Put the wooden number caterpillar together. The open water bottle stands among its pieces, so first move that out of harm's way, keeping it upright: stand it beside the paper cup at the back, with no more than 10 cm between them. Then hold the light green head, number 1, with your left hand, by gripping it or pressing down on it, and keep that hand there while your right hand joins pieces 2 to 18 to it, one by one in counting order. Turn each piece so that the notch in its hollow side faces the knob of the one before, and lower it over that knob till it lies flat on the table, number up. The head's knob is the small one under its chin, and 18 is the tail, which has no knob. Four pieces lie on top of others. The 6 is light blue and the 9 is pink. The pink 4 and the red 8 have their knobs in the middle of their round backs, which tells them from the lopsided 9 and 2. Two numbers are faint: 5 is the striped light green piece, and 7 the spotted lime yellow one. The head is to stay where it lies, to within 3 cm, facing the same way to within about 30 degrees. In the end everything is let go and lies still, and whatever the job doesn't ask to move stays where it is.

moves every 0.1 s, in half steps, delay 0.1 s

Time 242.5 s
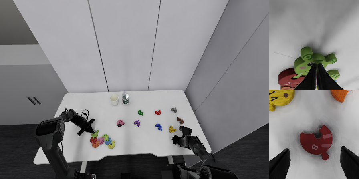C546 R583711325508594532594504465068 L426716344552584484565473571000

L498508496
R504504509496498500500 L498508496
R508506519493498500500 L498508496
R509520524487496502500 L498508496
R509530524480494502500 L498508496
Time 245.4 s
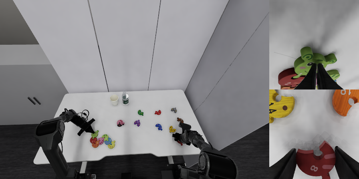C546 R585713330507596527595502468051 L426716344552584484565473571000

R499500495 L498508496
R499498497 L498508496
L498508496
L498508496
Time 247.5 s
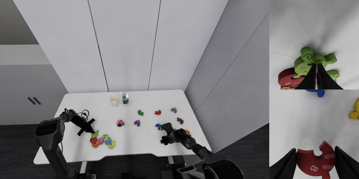C546 R558708329495597526594496534051 L426716344552584484565473571000

R430500496488450493490 L498508496
R427498494486450492490 L498508496
R424498494486452492490 L498508496
R424500494486450492490 L498508496
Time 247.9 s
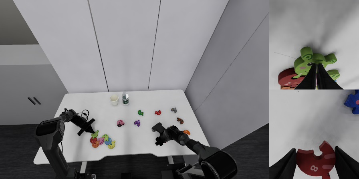C546 R547708328492598519580495559051 L426716344552584484565473571000

R422500493489450491490 L498508496
R421500492489450491490 L498508496
R418498493489450491490 L498508496
R415498494488450493490 L498508496
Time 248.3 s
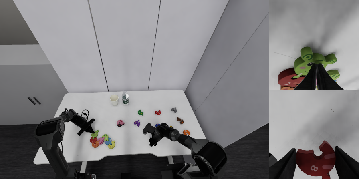C546 R534707328492599512561495579051 L426716344552584484565473571000

R412498492490450494490 L498508496
R410500491490450494490 L498508496
R438500491491466495490 L498508496
R438500491493466496490 L498508496
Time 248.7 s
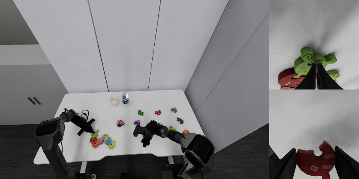C546 R520707328492599507537496593051 L426716344552584484565473571000

R431500491493464496490 L498508496
R437500493493468496490 L498508496
R431500491493466496490 L498508496
R426498491493464496490 L498508496
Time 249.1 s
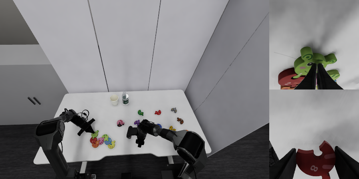C546 R510707328493600504520497598051 L426716344552584484565473571000

R433500491495466497490 L498508496
R429498490494466499490 L498508496
R423500489494464499490 L498508496
R427500489494466499490 L498508496
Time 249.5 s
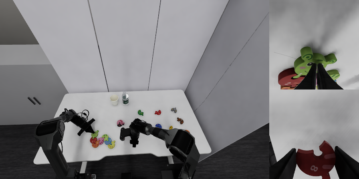C546 R499707327493600502502498600051 L426716344552584484565473571000

R423498489496466500490 L498508496
R420498490497464501490 L498508496
R423498489497466501490 L498508496
R421498488496464502490 L498508496
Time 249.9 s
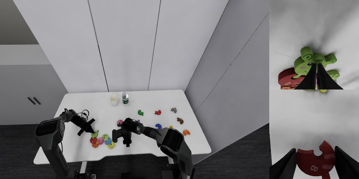C546 R486706327491600501483498599051 L426716344552584484565473571000

R421498488496464502490 L498508496
R423498489496466502490 L498508496
R449500488497476501490 L498508496
R458500489497480501490 L498508496
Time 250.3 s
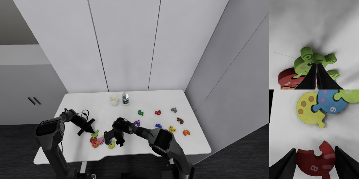C546 R473706327489599499466497594051 L426716344552584484565473571000

R462502489497482501490 L498508496
R461500491496484502490 L498508496
R468500488497486501490 L498508496
R481506489497490501490 L498508496
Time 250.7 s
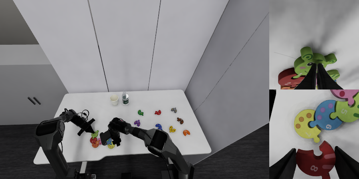C546 R467706327488599499459496591051 L426716344552584484565473571000

R492510490497494498490 L498508496
R496516495 L498508496
R499518497 L498508496
R499514497 L498508496
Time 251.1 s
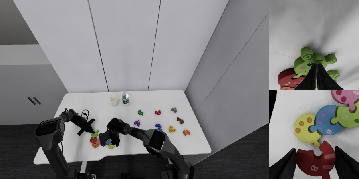C546 R466708326488599498457497590051 L426716344552584484565473571000

R499510497 L498508496
R498512499 L498508496
R500514500 L498508496
R500516500 L498508496
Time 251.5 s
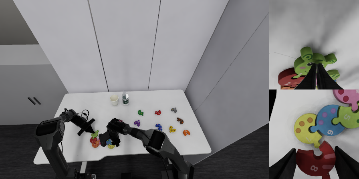C546 R466709326489599498456497590051 L426716344552584484565473571000

R500512500 L498508496
R503510499 L498508496
R503510499 L498508496
R503508499 L498508496
